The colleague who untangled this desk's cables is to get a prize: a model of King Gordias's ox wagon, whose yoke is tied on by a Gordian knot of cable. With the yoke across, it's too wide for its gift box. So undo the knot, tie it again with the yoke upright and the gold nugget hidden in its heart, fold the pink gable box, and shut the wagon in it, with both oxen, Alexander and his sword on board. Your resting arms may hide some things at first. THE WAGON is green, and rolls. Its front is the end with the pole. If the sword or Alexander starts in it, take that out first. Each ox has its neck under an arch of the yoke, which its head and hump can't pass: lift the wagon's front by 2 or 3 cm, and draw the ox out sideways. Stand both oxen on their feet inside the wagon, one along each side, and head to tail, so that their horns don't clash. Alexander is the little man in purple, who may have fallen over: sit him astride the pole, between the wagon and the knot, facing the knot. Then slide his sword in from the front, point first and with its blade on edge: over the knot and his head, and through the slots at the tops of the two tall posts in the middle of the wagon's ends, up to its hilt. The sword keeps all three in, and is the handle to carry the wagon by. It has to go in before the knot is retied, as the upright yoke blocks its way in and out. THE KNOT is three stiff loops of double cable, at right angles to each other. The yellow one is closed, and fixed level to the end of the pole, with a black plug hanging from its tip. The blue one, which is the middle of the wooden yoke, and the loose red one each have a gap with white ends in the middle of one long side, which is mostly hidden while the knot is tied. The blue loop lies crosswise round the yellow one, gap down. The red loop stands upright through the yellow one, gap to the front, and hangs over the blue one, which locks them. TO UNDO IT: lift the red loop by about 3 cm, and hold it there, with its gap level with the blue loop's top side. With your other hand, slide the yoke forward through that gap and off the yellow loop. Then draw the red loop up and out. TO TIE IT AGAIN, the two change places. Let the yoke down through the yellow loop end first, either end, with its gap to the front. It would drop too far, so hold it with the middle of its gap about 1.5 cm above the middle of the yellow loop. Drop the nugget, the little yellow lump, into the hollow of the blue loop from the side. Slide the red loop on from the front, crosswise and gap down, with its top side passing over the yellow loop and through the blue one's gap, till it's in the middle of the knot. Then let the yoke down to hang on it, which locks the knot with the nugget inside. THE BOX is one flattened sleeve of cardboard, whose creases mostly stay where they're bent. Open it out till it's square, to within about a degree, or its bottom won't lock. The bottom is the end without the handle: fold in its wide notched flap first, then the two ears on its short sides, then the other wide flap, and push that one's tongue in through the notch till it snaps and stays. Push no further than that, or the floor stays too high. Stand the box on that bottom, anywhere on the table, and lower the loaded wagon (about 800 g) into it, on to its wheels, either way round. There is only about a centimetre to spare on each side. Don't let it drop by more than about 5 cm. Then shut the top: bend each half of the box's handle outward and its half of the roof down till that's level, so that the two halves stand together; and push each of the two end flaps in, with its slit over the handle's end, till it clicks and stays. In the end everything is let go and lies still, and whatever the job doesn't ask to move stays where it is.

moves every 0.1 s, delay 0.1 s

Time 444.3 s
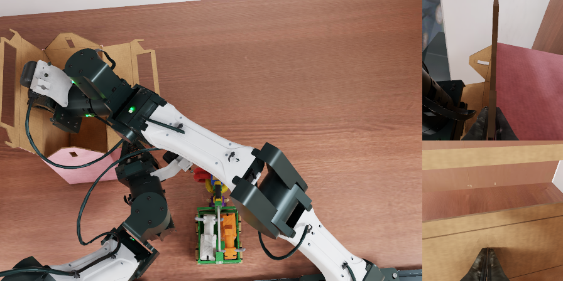C571 R413670328406532511511500599000 L456681316466504594512599500002

R490512501499503499500
R492512500499503499500
R495510500499502499500
R498506501
R499503502 L502500500
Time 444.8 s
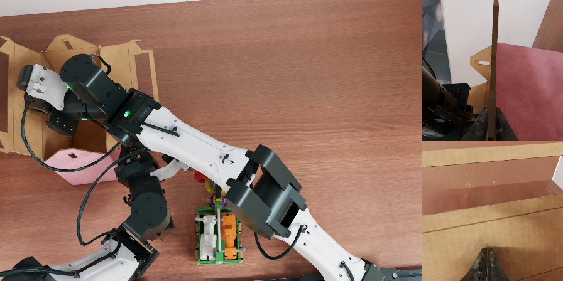C571 R411672328406532512513501599000 L456681316465504593512599500002

R499502502 L502500500
R499502502
R499502502
R499502502
R499502502
R499502502
R499502502
R499502502
R500502501
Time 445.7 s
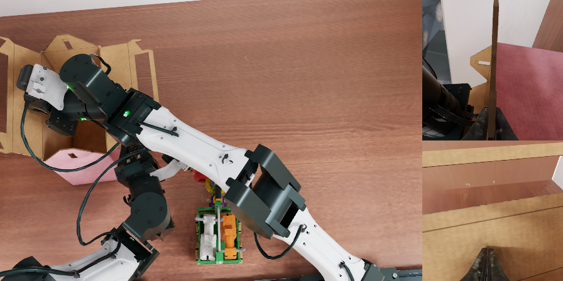C571 R411673328406532512513501599000 L456681316465504593512599500002

hold
R500502501
R514498503
R529494505
R543491506
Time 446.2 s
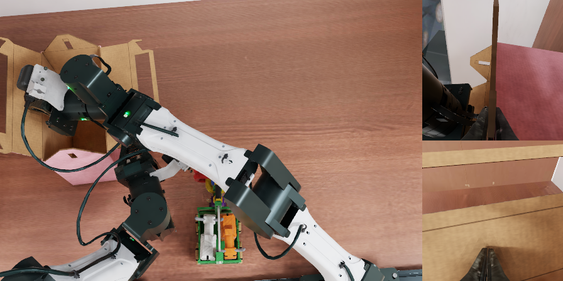C571 R411674328406532512514501599000 L456681316465504594512599500002

R550476509
R553463511502500503500
R553458509503499504500
R552462505504499504540
R551468503504500503540
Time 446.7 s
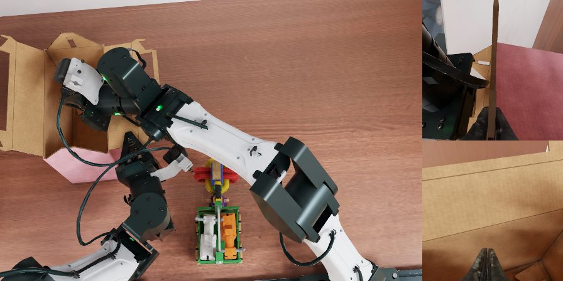C571 R430672332408535515517504598018 L456681316467504594512599500002

R551474503503500503540
R552476504503502503540 L498500500500498500528
R553477505503503503540 L498500500500498500528
R553478504503504503527 L498500500500498500517
R553478504503504503512 L502498490
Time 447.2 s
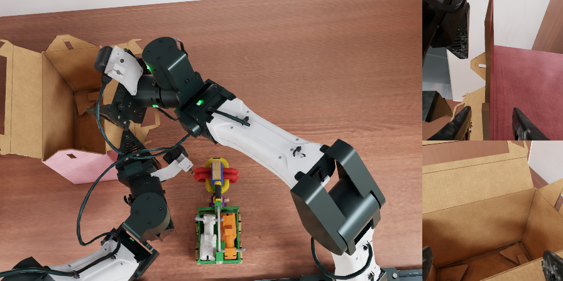C571 R448667335408534521523504597093 L457681316467504594512599500029

R553479503503505503500 L505497479
R553480503503505503500 L505494471
R552481503503505503500 L499484473501495499500
R552483503503505502500 L495478478501493499500
R552484502503505502500 L493469481503493496500
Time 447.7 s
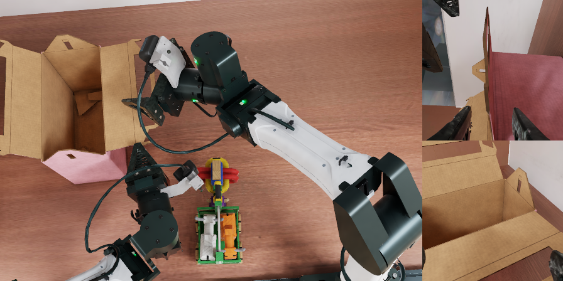C571 R465664338410532529532503595096 L462679308472505596507600496029

R551485504503505502500 L501467491504495491521
R550486507503505503500 L509464500505498486521
R549488509503505503500 L514465505505500483509
R547491511503505502500 L519472506504502480500
R545492512503505502500 L523479507503504478500
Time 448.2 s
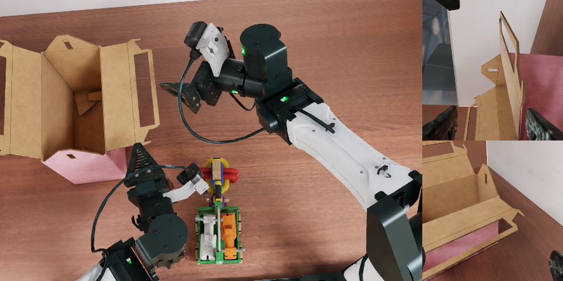C571 R485661345414530540543503590096 L466671306473509596511599494049

R544492514503505503500 L526484507502505476500
R545492513503505503500 L527488507501506476500
R545493511503505502500 L528488506500506475500
R545493510503505502500 L528489505499505475500
R545492509503505502500 L528489504498504474500
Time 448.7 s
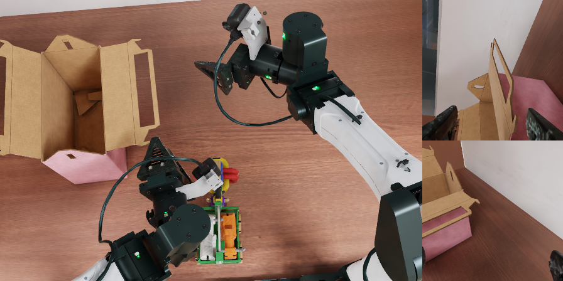C571 R501660355418527550553503585096 L476670307483518597529595488049

R546492508503505502500 L527490503498503474500
R545493507503505502500 L526490502497503474500
R546493504503505502500 L525491501496502475500
R546494502503506502500 L524491500495501475500
R546495501503506502500 L524491500495500475500
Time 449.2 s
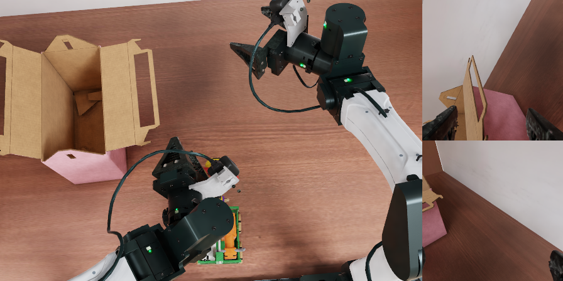C571 R517659362423525559561503579096 L485672307492528596546586478049

R545494500503505502500 L525492498492499473500
R545493499503505502500 L527493495490498472500
R539494497503504502500 L528493493488496470500
R531495495502503501500 L527493491488494469500
R518496492 L524493489487491470500
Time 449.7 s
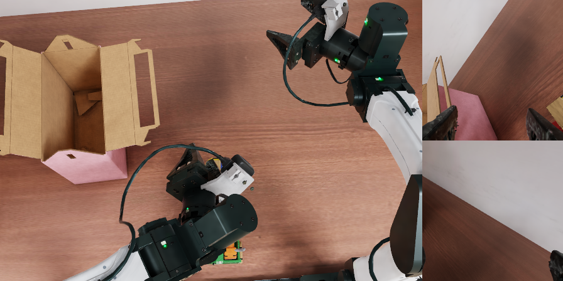C571 R535659367429521568569502572096 L493674303501545590563569465049

R510497490 L522493488486490470500
R505497489 L520493487486487471500
R505497490 L518493485485486473500
R505497490 L516493484485484474500
R505497490 L514493483485482475500
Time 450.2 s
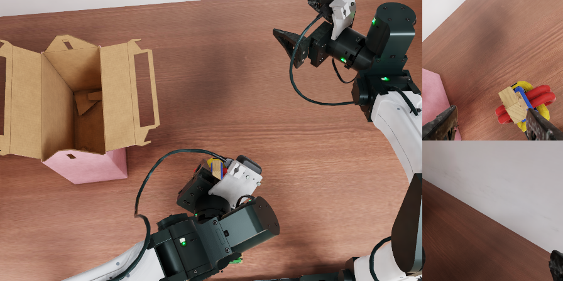C571 R537659368430521568570502571096 L500675294504565576583541461049

R505497490 L512492482485480477500
R505497490 L510492481486479479500
R505496491 L508492481486477480500
R503495494 L506491480487476482500
R501498497 L504490480488474484500
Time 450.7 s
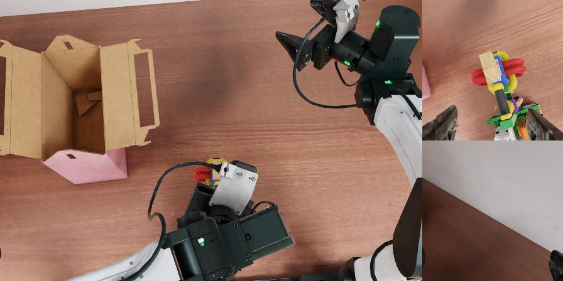C571 R538657366430520568570502572096 L501674285499580561595519476049

R500501498 L502490479488474485500
R501501498 L503499487493479487500
R501501498 L505506494497485489500
R501501498 L503510498499490494500
R501502498 L501513499499493497500
